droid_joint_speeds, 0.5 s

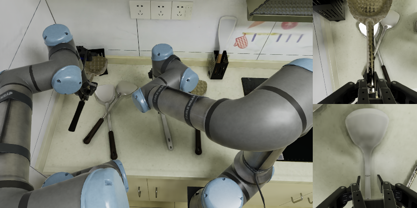R joints -50 -97 -121 -61 94 26, 390 -67 70, -16 -4 -99, 24 -97 0, 42. L joints -70 -68 -124 -78 90 25, 352 239 212, 0 0 -100, -8 -100 0, 18. Camera -157 -55 994, 53 2 -85, 4 -100 0

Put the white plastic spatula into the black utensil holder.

[0.00, -0.09, -0.04, 0.13, 0.00, 0.00, 0.56, 0.00, 0.00, 0.00, 0.00, 0.00, 0.00, 1.00]
